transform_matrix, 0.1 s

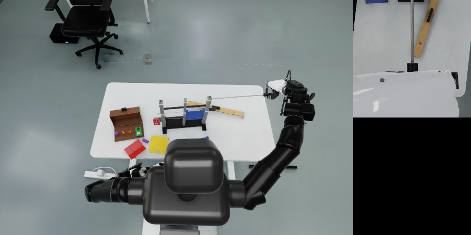R 538 -455 298, 0 33 -94, 99 11 4, 18, tips -54 118 196, -56 174 188, -64 128 153, -84 130 144, -104 131 134. L 230 45 0, 59 -80 10, 17 0 -99, 2, tips 38 135 189, 46 172 196, 56 130 159, 76 134 150, 96 137 141. Camera -93 30 1190, 47 2 -88, 3 -100 -1
right matrix: -0.118 0.993 0.002 0.538 0.938 0.111 0.328 -0.455 0.325 0.040 -0.945 0.298; gripper: 0.018; thumb: -0.054 0.118 0.196; index: -0.056 0.174 0.188; middle: -0.064 0.128 0.153; ring: -0.084 0.130 0.144; little: -0.104 0.131 0.134
left matrix: -0.789 0.168 0.591 0.230 -0.600 -0.004 -0.800 0.045 -0.132 -0.986 0.104 0.000; gripper: 0.002; thumb: 0.038 0.135 0.189; index: 0.046 0.172 0.196; middle: 0.056 0.130 0.159; ring: 0.076 0.134 0.150; little: 0.096 0.137 0.141

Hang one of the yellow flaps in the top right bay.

right gripper: 0.000; index: -0.056 0.173 0.188
left matrix: -0.789 0.166 0.591 0.226 -0.599 -0.001 -0.800 0.046 -0.132 -0.986 0.100 0.007; gripper: 0.000
